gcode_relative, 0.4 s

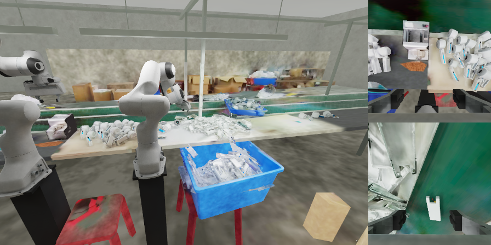R 668 -657 84, 10 -41 -91, 89 44 -10, 66. L 336 298 314, 1 -2 -100, 3 -100 2, 78. Camera -804 -339 559, 91 -19 -37, -20 -98 0

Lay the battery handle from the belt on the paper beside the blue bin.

T1 G91 G1 X40.7 Y-49.3 Z-24.2 A4.0 B-0.5 C4.8 S65.5
T2 G91 G1 X0.0 Y0.0 Z0.0 A0.0 B0.0 C0.0 S77.8
